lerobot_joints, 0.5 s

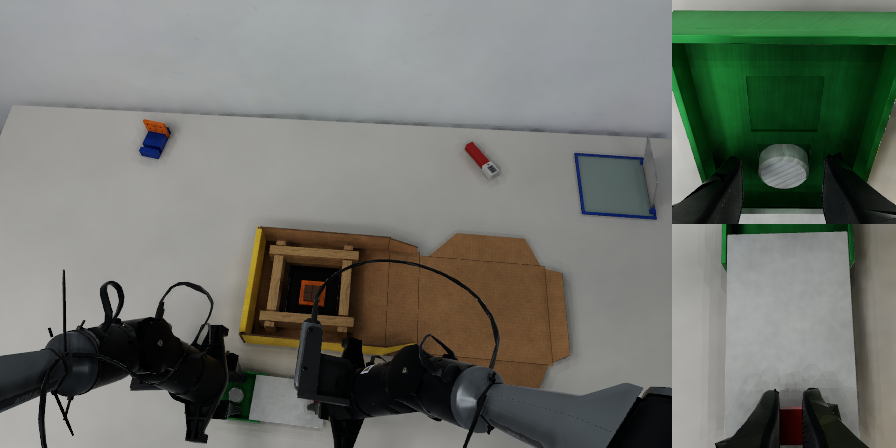R joints 53 97 -35 71 17 -101, 147 1 35, 2 51 -86, 100 -5 0, 10. L joints -33 89 -27 -43 26 -84, 152 118 21, -2 -34 -94, 100 -4 -1, 35. Camera 14 -31 821, 45 3 -89, 6 -100 0
{"right_j1.pos": 52.8, "right_j2.pos": 97.1, "right_j3.pos": -35.5, "right_j4.pos": 71.2, "right_j5.pos": 16.9, "right_j6.pos": -101.4, "right_grip.pos": 10, "left_j1.pos": -33.2, "left_j2.pos": 89.3, "left_j3.pos": -27.0, "left_j4.pos": -43.5, "left_j5.pos": 26.3, "left_j6.pos": -83.9, "left_grip.pos": 35}

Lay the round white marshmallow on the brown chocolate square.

{"right_j1.pos": 52.8, "right_j2.pos": 97.1, "right_j3.pos": -35.5, "right_j4.pos": 71.2, "right_j5.pos": 16.9, "right_j6.pos": -101.3, "right_grip.pos": 0, "left_j1.pos": -33.2, "left_j2.pos": 89.9, "left_j3.pos": -26.9, "left_j4.pos": -45.7, "left_j5.pos": 25.6, "left_j6.pos": -81.7, "left_grip.pos": 34}
